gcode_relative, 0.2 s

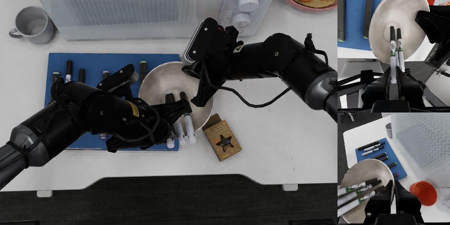R 339 -55 147, 22 59 -78, 89 -44 -9, 6. L 205 -10 170, -3 -51 -86, 32 -82 47, 13. Camera 84 -9 856, 23 0 -97, -2 -100 0

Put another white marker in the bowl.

T1 G91 G1 X0.0 Y0.0 Z0.0 A0.0 B0.0 C0.0 S0.0
T2 G91 G1 X0.7 Y-0.8 Z0.3 A0.0 B0.0 C0.0 S0.0
